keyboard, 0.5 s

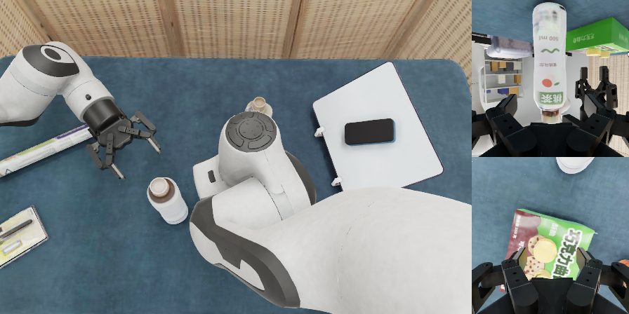R 14 747 211, -3 100 -1, -26 0 97, 63. L -203 709 279, 64 18 -75, 76 -1 65, 85. Camera 863, 1 92 38, 100 -1 0

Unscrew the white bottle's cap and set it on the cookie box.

R> d50 r72 s13 L> x1
